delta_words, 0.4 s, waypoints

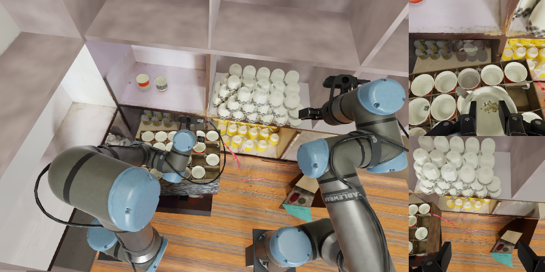R 378 648 452, 4 89 46, 100 -1 -7, 88. L -54 977 564, 5 84 54, 100 0 -9, 32. Camera 1056, 1 86 51, 100 -1 0

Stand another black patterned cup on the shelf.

L left 8 up 15 away 8 tipaway 0 open 30
